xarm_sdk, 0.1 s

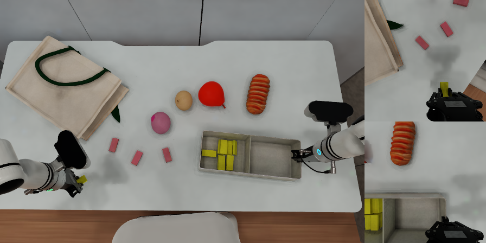R 267 -343 64, 0 0 -100, -12 -99 0, 2. L 208 309 64, 1 0 -100, -83 -55 0, 19. Camera 149 -6 841, 30 1 -96, -1 -100 -1
right.set_servo_cartesian([267.3, -343.5, 64.2, 179.9, 0.2, -6.8])
right.set_gripper_position(26)
left.set_servo_cartesian([208.0, 309.1, 63.6, -179.8, -0.4, -56.5])
left.set_gripper_position(254)

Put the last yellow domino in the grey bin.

right.set_servo_cartesian([267.3, -343.6, 64.2, 179.9, 0.2, -6.9])
right.set_gripper_position(0)
left.set_servo_cartesian([219.1, 266.8, 92.5, -179.5, -1.2, -60.3])
left.set_gripper_position(0)
